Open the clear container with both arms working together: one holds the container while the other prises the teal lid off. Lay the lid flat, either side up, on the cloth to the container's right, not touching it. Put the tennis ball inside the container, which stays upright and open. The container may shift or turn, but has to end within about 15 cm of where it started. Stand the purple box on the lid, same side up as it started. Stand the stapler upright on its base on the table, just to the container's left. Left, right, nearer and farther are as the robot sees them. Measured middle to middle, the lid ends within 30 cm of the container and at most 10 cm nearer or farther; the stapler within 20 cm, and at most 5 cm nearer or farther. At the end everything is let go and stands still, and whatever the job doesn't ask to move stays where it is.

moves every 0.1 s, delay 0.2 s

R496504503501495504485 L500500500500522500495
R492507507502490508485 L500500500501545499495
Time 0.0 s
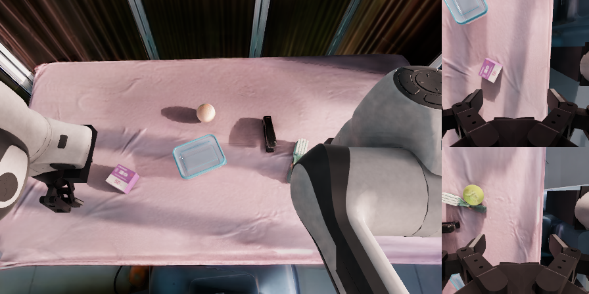C566 R553642290500600494498495400085e551552176 L429641295502600498500498400085e426553178

R488511510502486511488 L500500500501562499500
R485516511501484514500 L500500500501570498500
R481522513501483514500 L500500500501574498500
R478526516501483515500 L500500500501575498500
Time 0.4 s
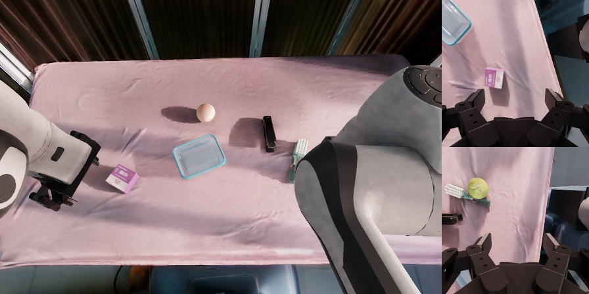C566 R551643292494600497509498400070e553552178 L429641295501600498450499414080e421553178

R475529518502483514500 L500499499501576498500
R474530520503483514500 L500499498501576498500
R474530520503483514500 L506502500506555505500
R474530520503483514500 L511505501512533511500
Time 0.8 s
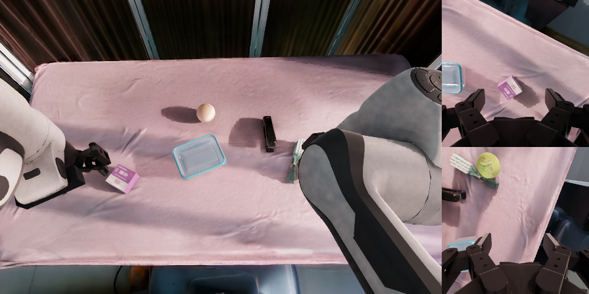C566 R545648297480598498525503403070e557549185 L429641295502600498403501474080e413553179

R475530521504484514500 L520510504518518515500
R475529522505484514500 L527516503521512517500
R476528523506484513500 L533521503522509516500
R476528524507484513500 L535523504523508515500
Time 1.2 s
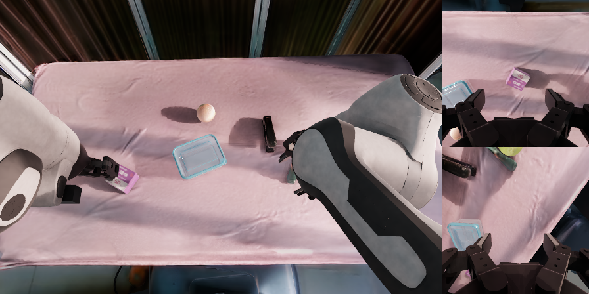C566 R537656302467594499539513409070e559547195 L433642299490599511401489502080e411554178

R476527525507485513500 L536525506523510513500
R476528526507485512500 L536525508522511512500
R477528527508485512500 L536526509521513510500
R478529527509485511500 L536527511519515509500
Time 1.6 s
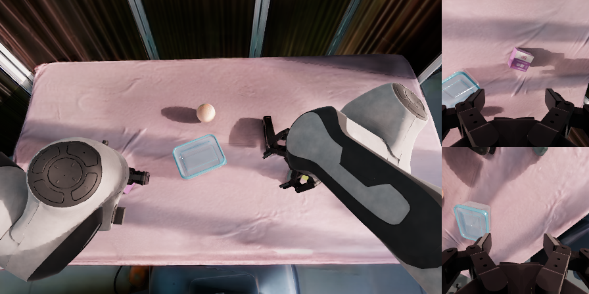C566 R530662308454589500550526417070e560545207 L446648302478591536404473508080e416554177

R479530527511486511500 L536528512518517508500
R480531526511486510500 L536529512516518507500
R480531525512487510500 L537530512513520506500e552488530
R481531524513487509500 L538530512509522505500e554490537
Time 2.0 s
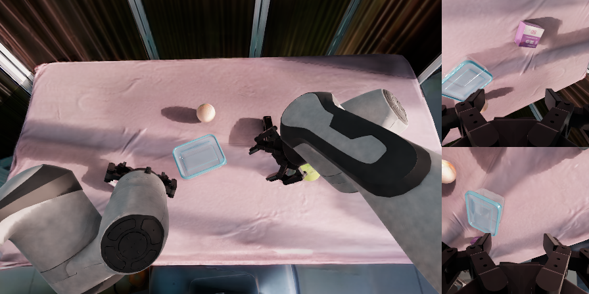C566 R522669314443582502556541428070e556546219 L458655306478578558410461518080e426552180

R482530521514488509500 L539529513506524504500
R483528519514488509500 L542527515503524503500
R484525516515488509500 L543526517501525503500
R485523514515489509500 L546527518499526502500e501485579
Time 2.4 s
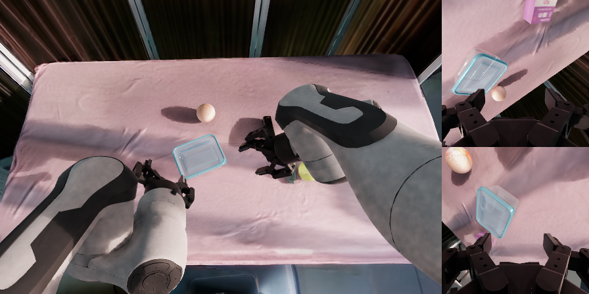C566 R517676320435575507559556441070e551547231 L468663309488570570420452535080e439549189

R486522513516490508500 L547527518496527502500e489486584
R486522511517491508500 L544528518494526503500
R490518508512493505500 L532523515495517502500
R490518508513493504500 L527523513495517503500
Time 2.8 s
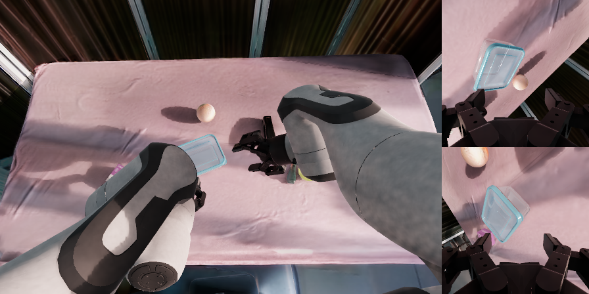C566 R513682323428568512558569457070e548550238 L479669313504571571435448556080e442547205

R489517508513494503500 L523521511495517504500
R490514507512495503500 L518517509496515505500
R491515505512496502500 L514516509496516506500
R493514504512496501500 L510515508496516506500
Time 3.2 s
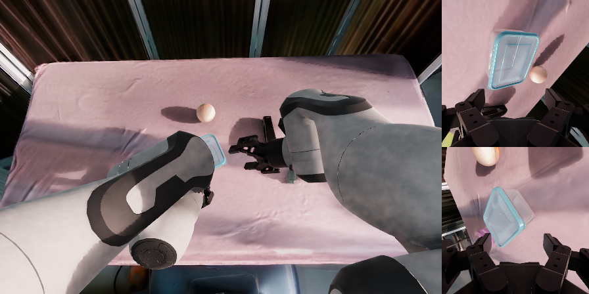C566 R511685324425565517558575470070e545552243 L486674315513574566447449568080e439546220

R494512504511496500500 L508514507496515506500
R495511502509497500500 L506512506496512505500
R496511502506498500500 L505511505496512505500
R496512501503499500500 L504510504495513506500
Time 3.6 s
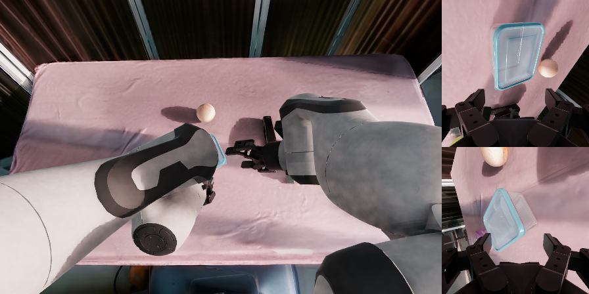C566 R509688325425562521559578480070e544553245 L488677317516576562460447575080e437547229

R496512501 L503511504495514506500
R496512501 L502511504495513506500
R497511502 L501509503496509504500
R498509502 L501506502497506502500
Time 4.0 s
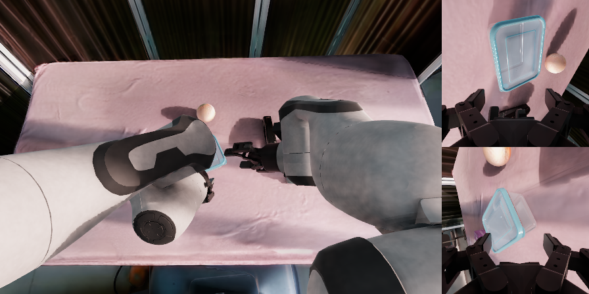C566 R508689325425562522559579482070e543553246 L489680319519579558473447580080e435548234

R498508503 L501504500497503501500
R498506503 L500502500
R498506502
R498506502
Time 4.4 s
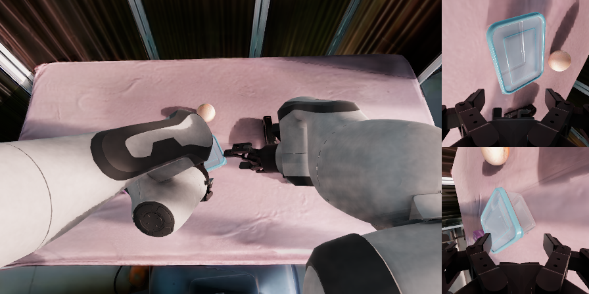C566 R508690325425562522560578482070e543554247 L490681319520580556478448582080e434549237

R499506501
R500505501
R501502501
hold
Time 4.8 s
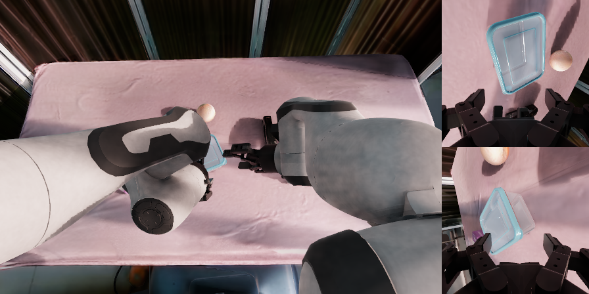C566 R507692326425562522560578483070e542555248 L490681319520581555478449583080e434549238

R500498501
R499497500
R499498499
R499498499
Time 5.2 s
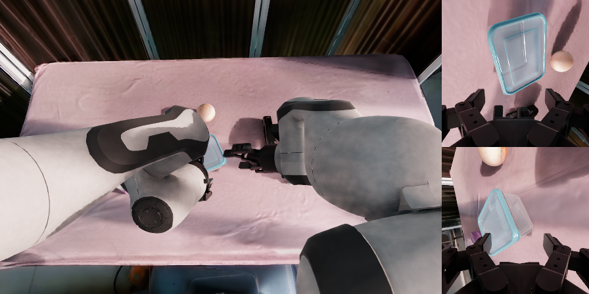C566 R508692326425562522560578483070e542555249 L489682319520581555478449583080e434549238

hold
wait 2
R498501499500500500460 L501508505
R495502499500500500460 L501517509
R493504499500501500464 L502528515501499500500
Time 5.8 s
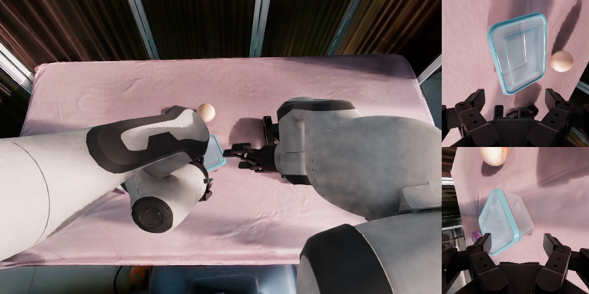C566 R508692326424562522559579483066e542555249 L490682319520581555478450583080e433549240

R493505499500501500472 L502534519
R495506499500501500481 L502531516
R495508499500500499490 L504528516
R495509499 L505524515
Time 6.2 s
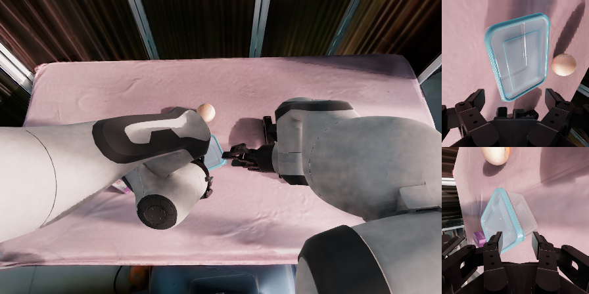C566 R505692326424561523558580483032e542555249 L489688323519581555477449583080e432552246

R496508499 L505517513
R496508500 L505514512
R496508501500501499500 L505512511
R495507501 L504511510
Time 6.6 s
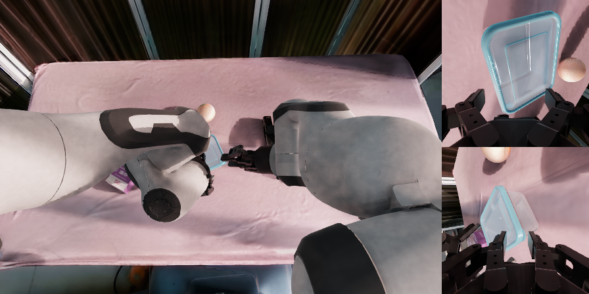C566 R504693326424560523558580483030e541556250 L490693325519582554476451584080e430556253

R496507501 L504509508
R497506501 L504509508
R499506501 L505509508
R499505501 L505510509
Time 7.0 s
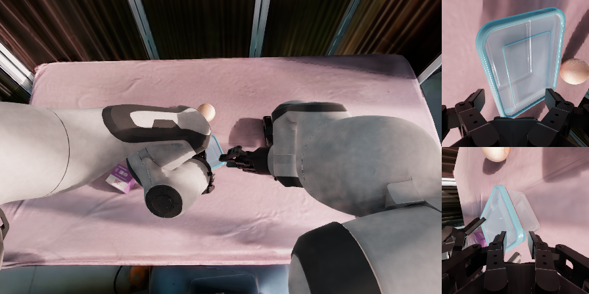C566 R503694326423560524557580482030e541556250 L490696327519582554476451584080e429558257

R499505501 L505510508
R499505501 L505508506
R499505501 L504505505
R499504501 L504503504
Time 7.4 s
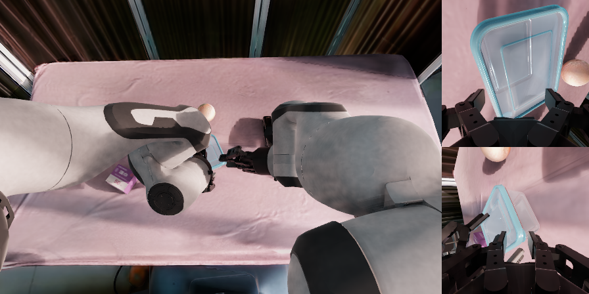C566 R503694326423560524557580482030e540556250 L491698329519582554476451584080e428559260

R500503501 L504502504503501500500
R501502501 L504501502
R502500501 L503501501
R502499500
